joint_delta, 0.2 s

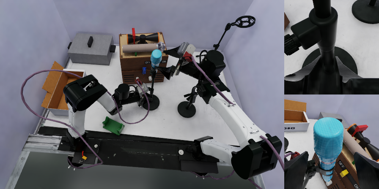R joints 20 63 55 15 -47 -16, 291 -75 376, 39 92 8, 85 -39 36, 73. L joints -42 112 34 68 23 4, 290 -47 69, 40 -90 -15, -91 -40 -1, 17. Camera -188 -13 849, 53 2 -85, 7 -100 2

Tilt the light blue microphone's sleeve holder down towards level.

R514531523504490513501 L499497500504496496483
